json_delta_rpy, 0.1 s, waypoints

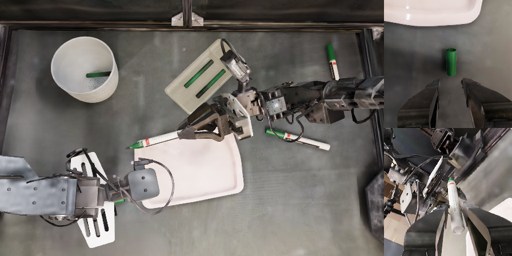R 136 6 128, -32 95 3, 54 21 -82, 13. L 15 157 52, 0 -2 -100, -96 -29 1, 25. Camera -3 -5 703, 25 -1 -97, 1 -100 1

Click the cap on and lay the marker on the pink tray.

{"right": {"position": {"x": 0.2, "y": -0.4, "z": 0.2}, "rotation": {"roll": 0.1, "pitch": -0.1, "yaw": 0.0}, "grip": 0.00}, "left": {"position": {"x": -1.5, "y": 2.1, "z": -3.2}, "rotation": {"roll": 1.2, "pitch": 0.2, "yaw": 0.0}, "grip": 0.41}}
